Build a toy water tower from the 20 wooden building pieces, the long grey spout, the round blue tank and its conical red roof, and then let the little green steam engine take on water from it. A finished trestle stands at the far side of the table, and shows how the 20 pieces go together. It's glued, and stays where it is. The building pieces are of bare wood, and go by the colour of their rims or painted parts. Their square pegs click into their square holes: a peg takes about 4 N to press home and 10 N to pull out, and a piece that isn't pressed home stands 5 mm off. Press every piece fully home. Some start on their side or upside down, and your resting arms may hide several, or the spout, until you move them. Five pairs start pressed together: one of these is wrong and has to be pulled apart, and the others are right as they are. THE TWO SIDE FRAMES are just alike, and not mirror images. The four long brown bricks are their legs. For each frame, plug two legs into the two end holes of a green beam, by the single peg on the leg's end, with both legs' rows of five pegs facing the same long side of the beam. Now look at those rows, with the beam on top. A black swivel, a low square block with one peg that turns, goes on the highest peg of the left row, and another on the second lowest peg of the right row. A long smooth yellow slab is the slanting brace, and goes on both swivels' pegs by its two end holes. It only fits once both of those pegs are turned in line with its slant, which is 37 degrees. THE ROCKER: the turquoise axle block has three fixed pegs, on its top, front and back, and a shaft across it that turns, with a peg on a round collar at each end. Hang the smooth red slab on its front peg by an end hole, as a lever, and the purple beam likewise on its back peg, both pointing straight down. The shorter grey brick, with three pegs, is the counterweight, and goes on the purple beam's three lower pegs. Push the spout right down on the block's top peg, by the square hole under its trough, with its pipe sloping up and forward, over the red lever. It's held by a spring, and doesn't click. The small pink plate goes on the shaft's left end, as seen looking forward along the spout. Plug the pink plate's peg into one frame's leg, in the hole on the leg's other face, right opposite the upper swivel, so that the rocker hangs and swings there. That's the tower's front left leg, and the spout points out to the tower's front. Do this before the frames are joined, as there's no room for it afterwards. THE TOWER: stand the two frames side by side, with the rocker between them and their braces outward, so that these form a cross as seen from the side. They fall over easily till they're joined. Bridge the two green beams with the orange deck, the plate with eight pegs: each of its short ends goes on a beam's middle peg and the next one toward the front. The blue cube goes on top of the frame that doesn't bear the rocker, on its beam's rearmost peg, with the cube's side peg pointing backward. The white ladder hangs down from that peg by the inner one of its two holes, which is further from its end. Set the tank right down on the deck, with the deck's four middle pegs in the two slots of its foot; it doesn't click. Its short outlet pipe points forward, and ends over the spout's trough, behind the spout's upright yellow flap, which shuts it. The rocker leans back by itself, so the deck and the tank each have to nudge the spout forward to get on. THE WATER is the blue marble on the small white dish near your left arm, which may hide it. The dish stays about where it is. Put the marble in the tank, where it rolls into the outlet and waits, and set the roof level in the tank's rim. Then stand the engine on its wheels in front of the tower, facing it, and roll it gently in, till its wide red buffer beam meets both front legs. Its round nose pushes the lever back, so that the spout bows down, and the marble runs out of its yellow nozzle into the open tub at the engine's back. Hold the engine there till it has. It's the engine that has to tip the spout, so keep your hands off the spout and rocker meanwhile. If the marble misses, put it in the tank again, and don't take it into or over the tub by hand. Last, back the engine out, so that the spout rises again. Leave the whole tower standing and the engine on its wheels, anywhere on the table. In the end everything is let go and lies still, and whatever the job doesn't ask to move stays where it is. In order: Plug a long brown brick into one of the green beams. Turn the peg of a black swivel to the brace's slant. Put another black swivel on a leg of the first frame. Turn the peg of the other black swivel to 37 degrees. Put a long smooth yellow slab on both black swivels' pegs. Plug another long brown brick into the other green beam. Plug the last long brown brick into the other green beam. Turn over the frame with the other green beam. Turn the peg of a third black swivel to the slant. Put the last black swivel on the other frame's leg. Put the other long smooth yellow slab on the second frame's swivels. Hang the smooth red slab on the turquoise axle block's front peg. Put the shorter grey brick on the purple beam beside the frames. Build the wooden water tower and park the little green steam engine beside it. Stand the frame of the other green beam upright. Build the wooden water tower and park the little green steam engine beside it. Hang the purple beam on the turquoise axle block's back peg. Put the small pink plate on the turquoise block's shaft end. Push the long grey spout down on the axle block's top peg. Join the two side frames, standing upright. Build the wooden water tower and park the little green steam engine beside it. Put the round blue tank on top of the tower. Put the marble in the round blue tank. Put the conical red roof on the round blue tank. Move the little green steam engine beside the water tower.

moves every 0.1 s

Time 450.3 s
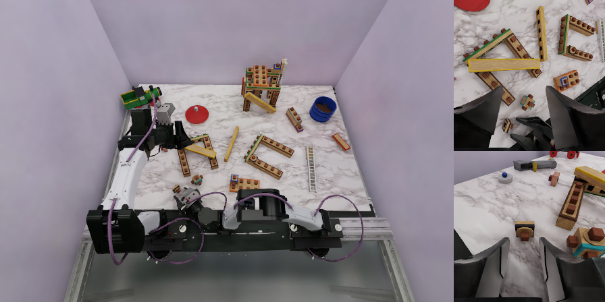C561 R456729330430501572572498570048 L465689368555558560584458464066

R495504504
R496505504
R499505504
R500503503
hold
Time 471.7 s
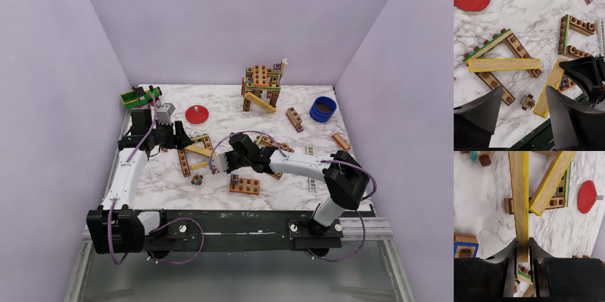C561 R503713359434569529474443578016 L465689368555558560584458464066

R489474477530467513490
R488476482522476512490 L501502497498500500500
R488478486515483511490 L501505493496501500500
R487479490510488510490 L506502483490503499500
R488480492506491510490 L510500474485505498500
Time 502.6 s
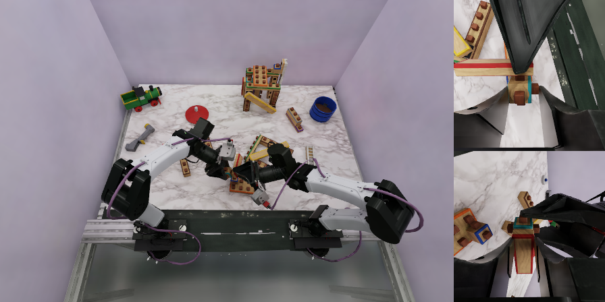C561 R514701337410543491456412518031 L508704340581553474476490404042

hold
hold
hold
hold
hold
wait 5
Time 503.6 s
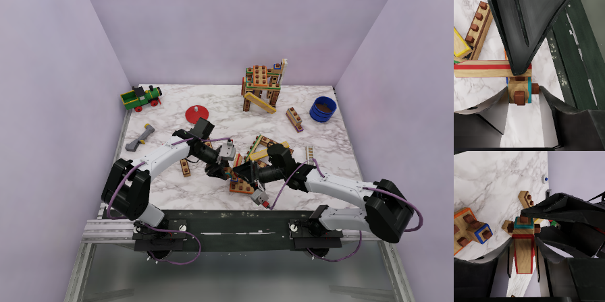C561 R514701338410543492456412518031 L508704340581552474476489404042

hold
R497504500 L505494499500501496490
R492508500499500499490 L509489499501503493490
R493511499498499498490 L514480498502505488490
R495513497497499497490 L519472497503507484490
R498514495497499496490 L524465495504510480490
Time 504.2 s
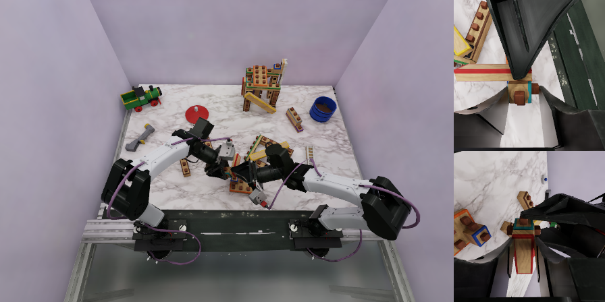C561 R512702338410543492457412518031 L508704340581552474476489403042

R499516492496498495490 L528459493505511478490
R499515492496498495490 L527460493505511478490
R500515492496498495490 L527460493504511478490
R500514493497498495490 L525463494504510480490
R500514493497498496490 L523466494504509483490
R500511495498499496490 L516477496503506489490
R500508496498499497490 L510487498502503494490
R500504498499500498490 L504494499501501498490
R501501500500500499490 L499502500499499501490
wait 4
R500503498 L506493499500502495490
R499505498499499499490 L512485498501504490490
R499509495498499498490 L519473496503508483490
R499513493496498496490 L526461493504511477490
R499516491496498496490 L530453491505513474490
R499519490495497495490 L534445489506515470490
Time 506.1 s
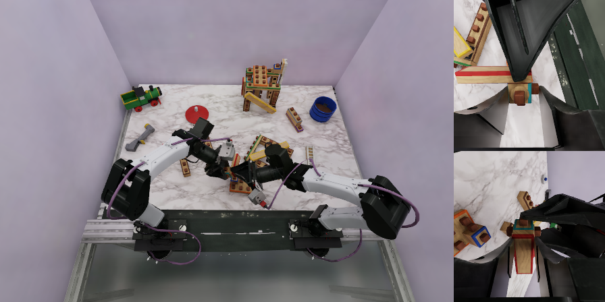C561 R512702338410543492457412518031 L508704340582552474475490404043

R500519490495497495490 L533445489506515471490
R500518490495497495490 L532446489506515471490
R500516490496497496490 L532446489506515471490
R500516490496497496490 L532446490506515471490
R500516490496497496490 L532446489506515471490
R500516490496497496490 L532446489506515471490
R499515490496497496490 L530450491506513474490
R499515490496497496490 L528455492506512477490
R499510493497498497490 L520469495504508484490
R499506495499499498490 L511483498503504492490
R500502497500499500490 L504493499501502497490
R500499500500500500490 L497502501500499501490
L498502500
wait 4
R501500500500500500536
R501500500500500500536
R501500500500500500534
hold
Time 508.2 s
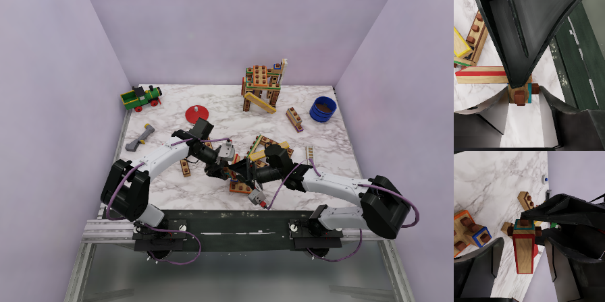C561 R512703338410543492456412518066 L508704340582552474475491404042

hold
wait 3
R517504497493502496500 L491505496487489513490
R533509494486505491500 L482509490475477526490
R554500504478520490500 L477508488468468535490
R568489515473534492500 L476503489467463540490
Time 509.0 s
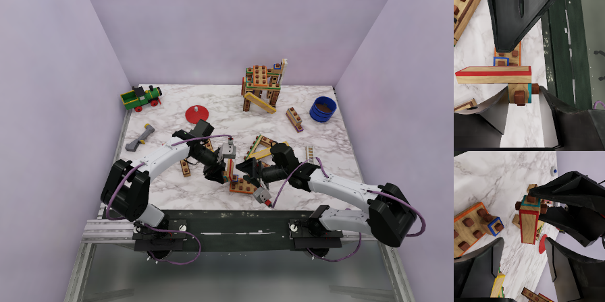C561 R521703340412548497454417531066 L504707336575562475496467406042

R574482525469546497500 L478494494472459540490
R575483531467554500500 L479490498475456539490
R570494538466555501500 L479495500478453539490
R565501544467554503500 L479499502481450538490
R555504542472547504500 L481507505485448536490
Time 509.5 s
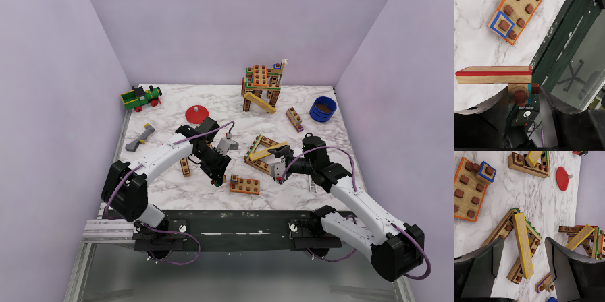C561 R548698354422552535490435575066 L499705333553584484555452431042

R548505537477540505500 L482513508488446535490
R533502526484528505500 L482523512492444534490
R523496520490520504500 L482531514495442534490
R511491513496512503500 L481539515498443532490
R505489510499507503500 L480547514500444531490
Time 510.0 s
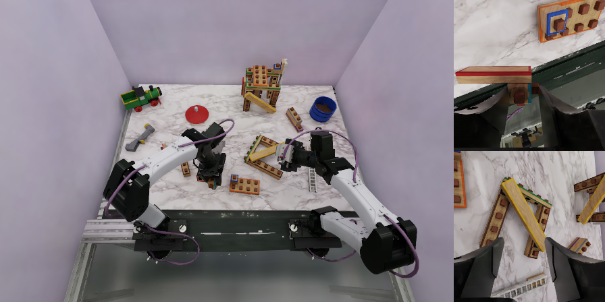C561 R560702361433558546516451586066 L494712334525597498595475483042

R502490508501504502500 L482548514503454526490
R502490507501503502500 L486546514506463521490
R502490507502503501500 L488540511506476516490
R502489507502503501500 L488536508504485513490
R501490507502502501500 L490525508504491509490
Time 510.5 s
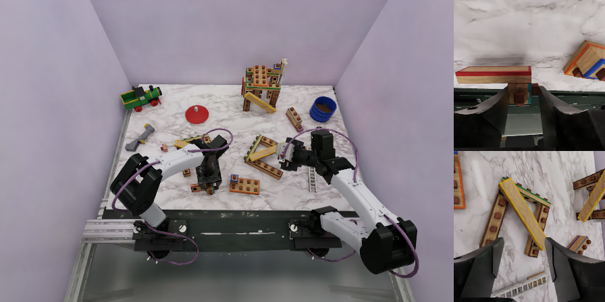C561 R560701361434558547518451585066 L491726334506600502598494517042

R501492506 L492516508504495508490
R501496503 L493509508504497507490
L494507508504498506490
L493506506503499507490
L492506506503499507490
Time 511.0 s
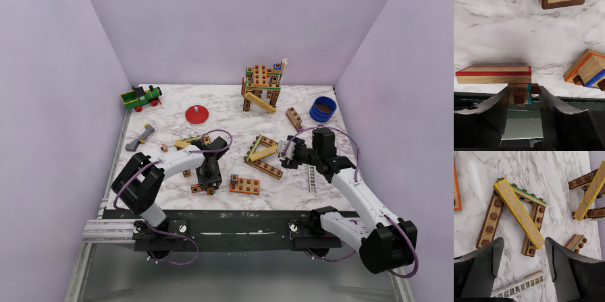C561 R560699363434557549520450585066 L491728335505600504598495520042

L492506504502499506490
L494504504502500505490
L497501503501500503490
L498500501
hold
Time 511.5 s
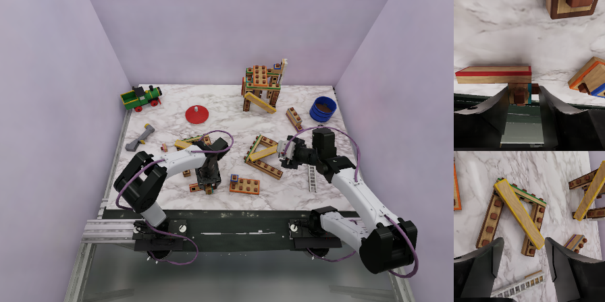C561 R560699363434557549520450585066 L489730335500600505598499521042

hold
L501499502
L501499502
L501499502
L501499502
L501499502
L501499502
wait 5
L501499500501500499536
L501499500500500499536
L501499500500500499534
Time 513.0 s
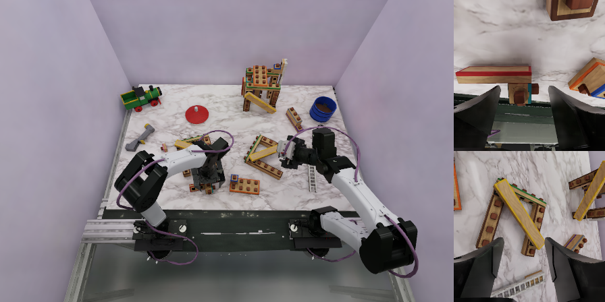C561 R560699363434557549520450585066 L489730336499600505598500521076

hold
hold
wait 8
R506500506494506500500 L497490496498502501500
R513500513487513500500 L494481493497503502500
R525496531481522501500 L495467502500508498500
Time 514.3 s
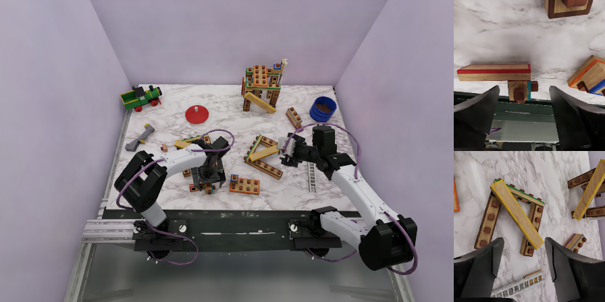C561 R561697366435558549523453585066 L489727336500600505598499519077

R535494545476530501500 L496457509503512493500
R545498556474535501500 L477456521510512488500
R549502559472538501500 L458459530514510485500
R549507559473539502500 L443467529518508488500
R547512560474539502500 L440477522518508491500
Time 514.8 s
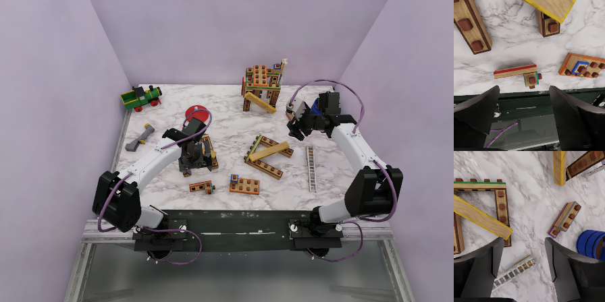C561 R576695393454571554557477579066 L477709347516596523597481512077

R542523559475538502500 L451490511515508496500
R537530559476537502500 L462495508513507498500
R532536554479534502500 L476500505509506499500
R529539551481532501500 L486502503506505499500
R525538539484528500500 L494505502503504499500
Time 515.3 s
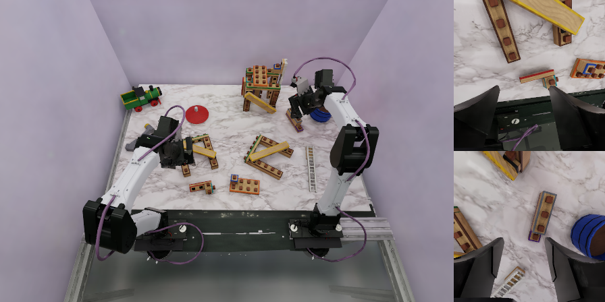C561 R587706421471581550582495556066 L464705350520591536597476506077

R523535531487525500500 L499507500501503499500
R519528518490520499500 L500508499
R516521511492516499500 L500508499
R513511504494511499500 L500507500
R511505499496508499500 L500507500
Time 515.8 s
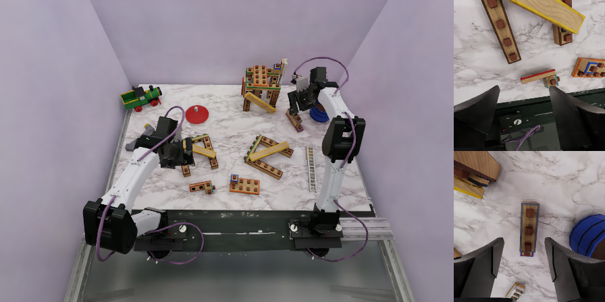C561 R590716430478585548591499543066 L464706350521591536597476504077

R510502495496506499500 L500505500
R509502494496505498500 L500503501
R509502494497505498500
R508502495497505498500
R507503495497504499500
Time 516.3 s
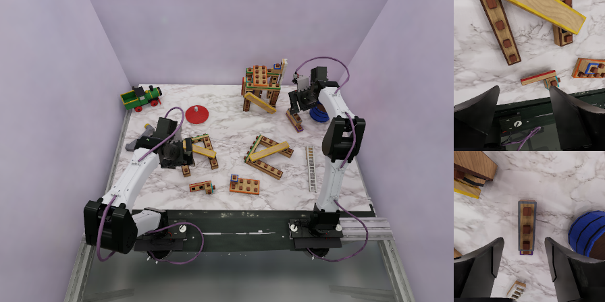C561 R592716429480586547592499540066 L464707350522591536597475504077

R505503495498503499500
R503502497
hold
R499501499
R499501499
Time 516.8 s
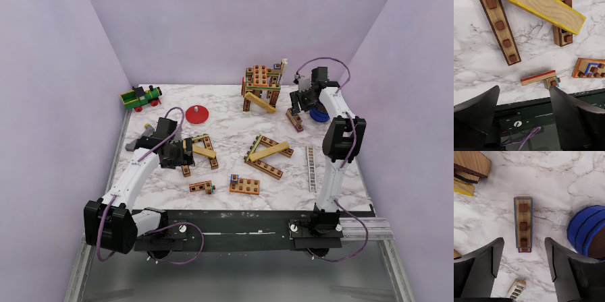C561 R593716429482587547593499537066 L464707350522591536597475504077

R498501499
R498501499
R499501499
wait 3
R499498500
R499498501
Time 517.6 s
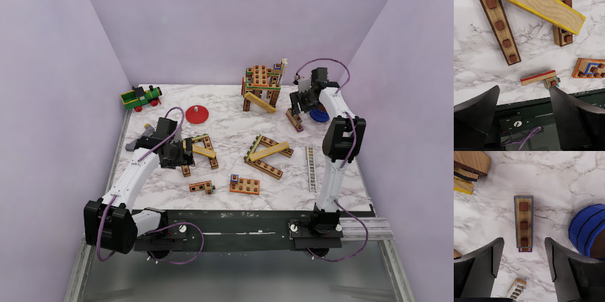C561 R593717428482587546593500537066 L464707350522591536597475504077

R499498501
R499497502
R499497502
R499497502
R499497502
R499507505503499500500
R499518509505499500500
R499528507503499500500
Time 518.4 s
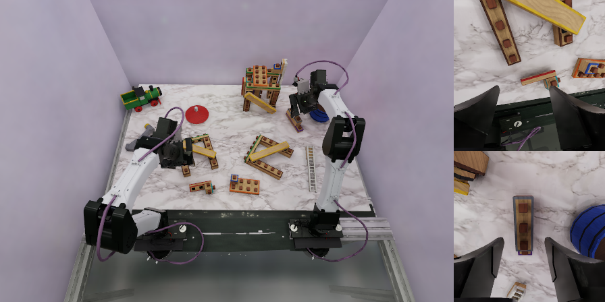C561 R593721428482587546593499537066 L464707350522591536597475504077

R499529505
R499524505502499500500
R499525502500499500500
R499518502
R499515502
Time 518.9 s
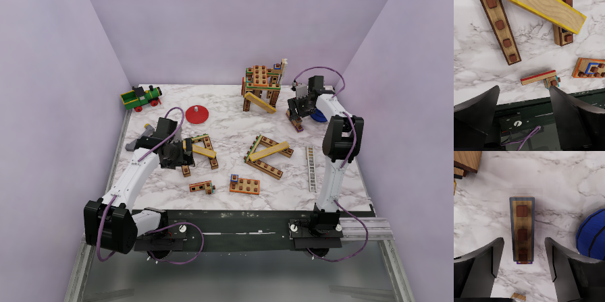C561 R593726428482586547593499537066 L464707350522591536597475504077

R499514501
R499514500
R498514499
R498515499
R499514498
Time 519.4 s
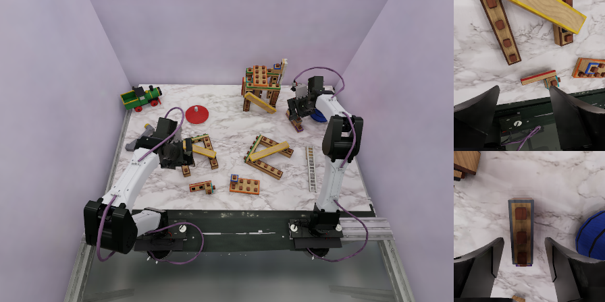C561 R593728429482586547593499537066 L464707350522591536597475504077

R500510498
R500504499
hold
R499498501
R499498501
R500498501
R500498501
R500498501
R499498501
R499498501
R500498501
R500498501
R500498501
R500498501
R500498501
R500498501
R500498501
R500498501
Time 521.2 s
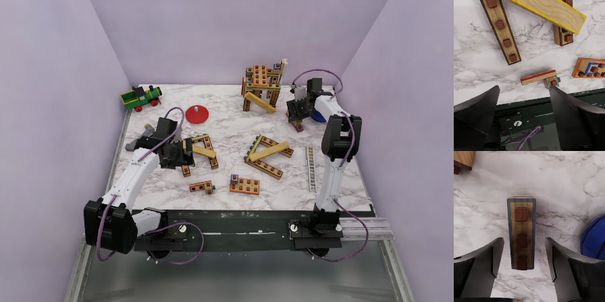C561 R593730428482587546593499538066 L464707350522591536597475504077

R500498501501500500460
R500498501501500500460
R500498501501500500460
R500498501501500500470
R500498500501500500470
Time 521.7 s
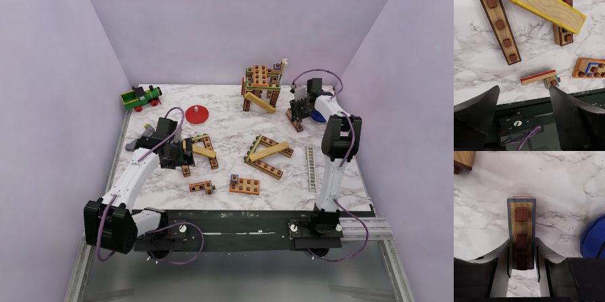C561 R593730428482587546593499538031 L464707350522591536597475504077

R500498500501500500470
hold
hold
hold
hold
hold
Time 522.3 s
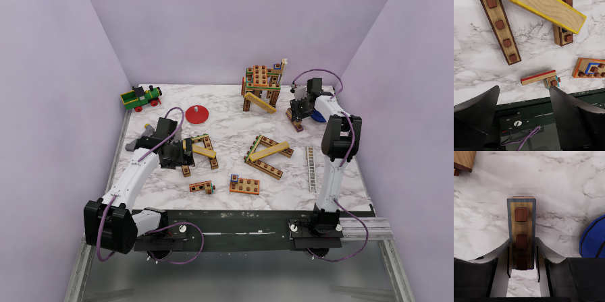C561 R593730429482587547593499538031 L464707350522591536597475504077

hold
R501489494497503500490
R502478491495505500490
R506462476492513501490
R512447463490520501490
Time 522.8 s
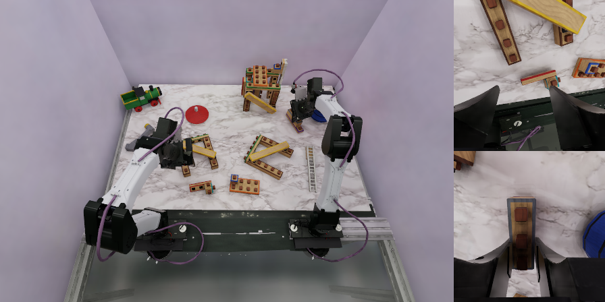C561 R593728425483589543594502535031 L464707350522591536597475504077

R518433447489528500490
R522427434488534499490
R524435423487539498490
R523448416485543498490
R507469413485544498490
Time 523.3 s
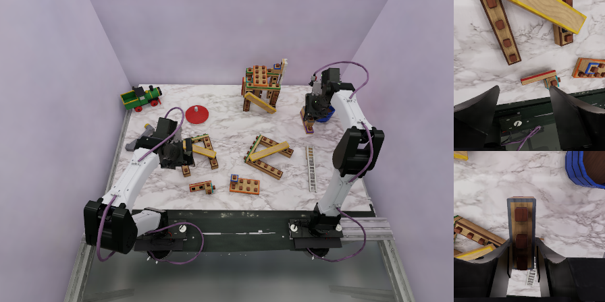C561 R597701405496591541600505499031 L464707350522591536597475504077

R491483413485544498490
R475500415488542497490
R462509421491539495490
R458521425496536494490
R462527429499536492490
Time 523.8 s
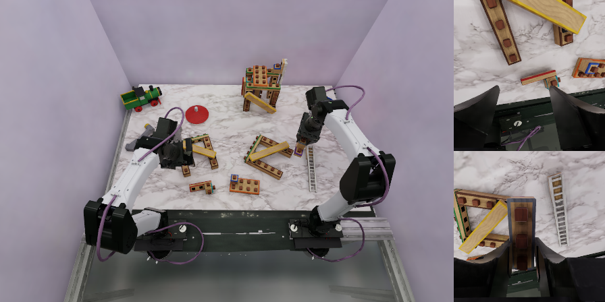C561 R583702373510595529592502461031 L464707350522591536597475504077

R473535431504535491490
R481536435510534489490
R492539440514530490490
R499538446517526491490
R506536461517520493490
